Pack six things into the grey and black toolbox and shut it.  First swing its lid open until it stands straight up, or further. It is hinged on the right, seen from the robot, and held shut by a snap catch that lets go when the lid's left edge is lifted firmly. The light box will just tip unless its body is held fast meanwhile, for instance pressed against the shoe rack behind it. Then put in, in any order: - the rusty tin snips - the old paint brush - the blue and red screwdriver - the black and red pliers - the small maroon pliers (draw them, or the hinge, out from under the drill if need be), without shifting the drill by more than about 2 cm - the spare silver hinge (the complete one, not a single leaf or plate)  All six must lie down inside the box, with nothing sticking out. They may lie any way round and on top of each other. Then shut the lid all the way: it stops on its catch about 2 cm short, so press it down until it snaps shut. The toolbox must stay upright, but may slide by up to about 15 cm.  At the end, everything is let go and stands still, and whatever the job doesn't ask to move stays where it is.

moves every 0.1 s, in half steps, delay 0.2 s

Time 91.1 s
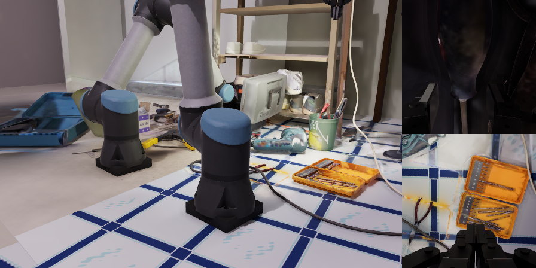C516 R601487514503600505585501448001 L554596642556583498428550548038

L501374504
L501372504
L500372500
L499372496503502501500
L488380477505508507500
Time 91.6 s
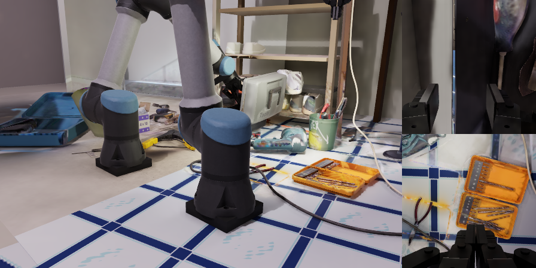C516 R601487514503600505585501448001 L554569642555583497428550548038

L480386461507512513500
L465402438507520521500
L459412426509524525500
L453422415510528528500
L454424412512528528500
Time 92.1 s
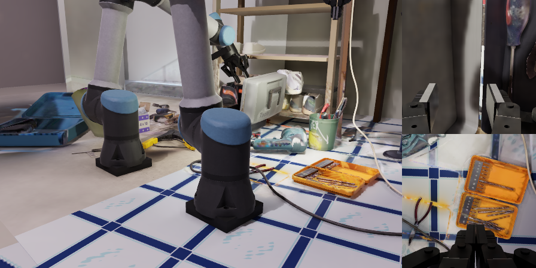C516 R601487514503600505585501448001 L549544634547588496428541556038

L454424412511528530500
L454424412511528530500
L452424413511528530500
L452426413512528528500
L470450445508518516500
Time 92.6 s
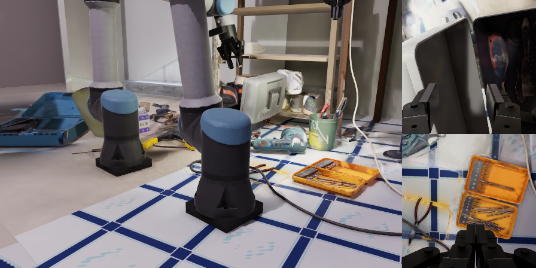C516 R601487514503600505585501448001 L538528614523597495435520573038

L490476478503508508500
L503496503
L503496501
hold
hold
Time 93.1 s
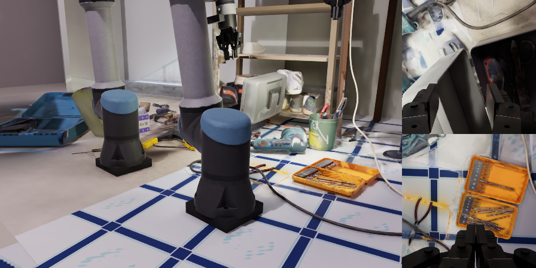C516 R601487514503600505585501448001 L533521605513599496441511580038

L501498502502500499511
L501498502502500499511
L500498500500500500511
hold
hold
